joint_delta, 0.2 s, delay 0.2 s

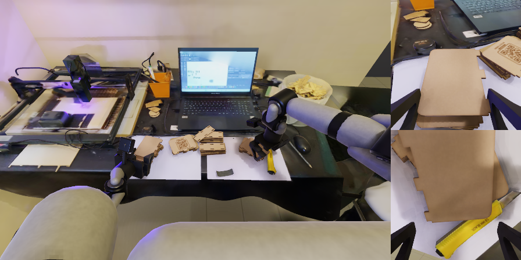R joints -40 27 -46 -73 38 75 -12, 509 -204 36, -1 0 -100, 51 -86 0, 89. L joints 30 40 7 -119 25 7 -14, 495 254 55, 89 -30 -34, -32 -95 0, 71. Torso joints 680. Base. Camera 63 60 624, 70 0 -72, 0 -100 0

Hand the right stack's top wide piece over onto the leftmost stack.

R499496501504502500500501 L502497502504498496501494 B500500500
